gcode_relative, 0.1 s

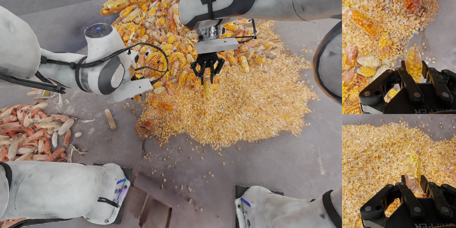R 458 -60 128, -53 -15 -84, -27 96 0, 35. L 375 251 94, 0 0 -100, -54 84 0, 35. Camera 74 3 703, 35 11 -93, 14 -99 -7

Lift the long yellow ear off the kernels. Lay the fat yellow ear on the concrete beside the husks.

T1 G91 G1 X0.0 Y0.0 Z0.0 A0.0 B0.0 C0.0 S0.0
T2 G91 G1 X0.0 Y0.0 Z0.0 A0.0 B0.0 C0.0 S0.0
